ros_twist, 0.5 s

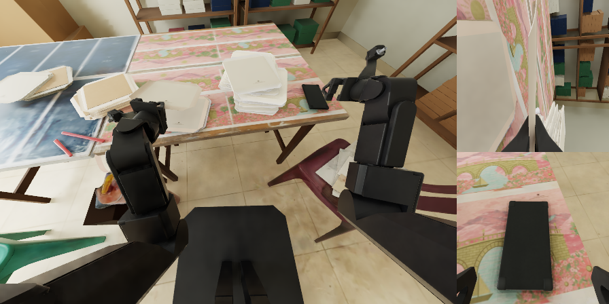R 635 -385 99, 82 -5 -56, -6 -100 0, 99. L 566 245 112, 97 -5 -24, 23 -13 96, 2. Base. Camera 218 24 405, 48 0 -88, -2 -100 -1

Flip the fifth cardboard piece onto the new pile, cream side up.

right_twist: {linear: {x: 0.000, y: 0.000, z: 0.000}, angular: {x: 0.00, y: 0.00, z: 0.00}}
right_gripper: {position: 0.100}
left_twist: {linear: {x: -0.005, y: -0.034, z: -0.086}, angular: {x: -0.22, y: 0.30, z: -0.03}}
left_gripper: {position: 0.040}
cmd_vel: {linear: {x: 0.000, y: 0.000}, angular: {z: 0.000}}
